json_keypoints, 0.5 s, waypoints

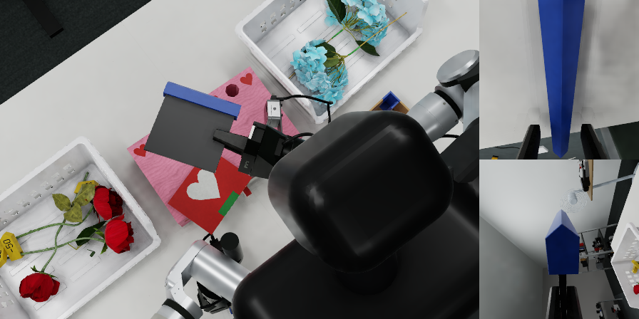R 312 10 346, 83 55 5, -8 20 -98, 5. L 74 171 29, -25 8 -97, -31 -95 0, 42. Camera 104 121 1354, 15 -11 -98, -60 -80 0
{"right": {"points": [211.8, -56.2, 340.1, 312.5, 7.8, 357.8, 310.5, 12.7, 333.4]}, "left": {"points": [103.3, 162.0, 145.1, 64.3, 141.6, 29.2, 83.3, 201.0, 29.1]}}

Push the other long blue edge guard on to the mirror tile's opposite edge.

{"right": {"points": [211.8, -56.1, 340.2, 312.3, 8.3, 355.5, 310.8, 12.3, 335.9]}, "left": {"points": [118.1, 156.5, 132.8, 85.7, 156.0, 16.8, 91.6, 175.1, 16.8]}}
